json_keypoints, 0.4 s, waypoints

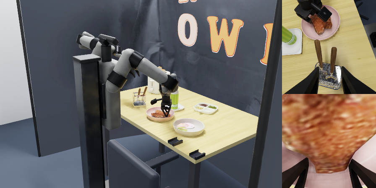R 463 -45 27, 6 -6 -100, 71 70 0, 59. L 396 234 248, -2 -67 -74, -98 16 -12, 33. Base. Camera -733 -1448 843, 54 77 -34, 82 -57 0
{"right": {"points": [455.9, -38.4, 146.8, 434.4, -73.2, 27.2, 490.8, -17.6, 27.1]}, "left": {"points": [398.5, 314.4, 337.1, 370.0, 238.2, 245.0, 421.7, 229.8, 251.1]}, "base": [0.0, 0.0, 0.000]}

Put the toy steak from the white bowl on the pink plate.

{"right": {"points": [455.2, -37.5, 146.4, 428.5, -77.2, 26.8, 494.8, -11.6, 26.7]}, "left": {"points": [398.6, 314.3, 337.0, 369.4, 238.2, 244.9, 422.4, 229.6, 251.2]}}
